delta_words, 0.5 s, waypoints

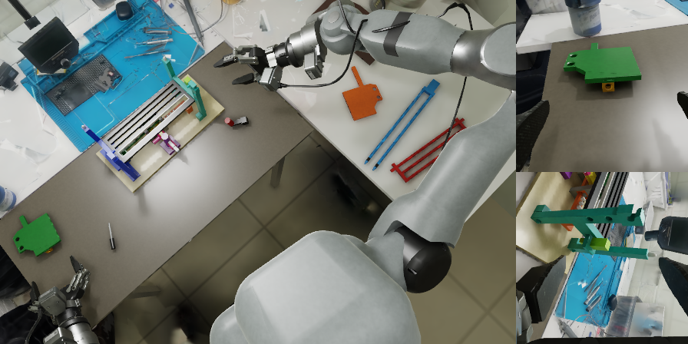R -79 883 486, -88 47 -4, -47 -88 6, 79. L -502 1022 36, -54 41 73, 81 1 59, 100. Camera 1074, 0 96 26, 100 0 0

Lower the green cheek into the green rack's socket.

R right 21 down 5 near 1 tipnear 36 cw 23 tipleft 3 open 1 L right 0 tipaway 0 open 1
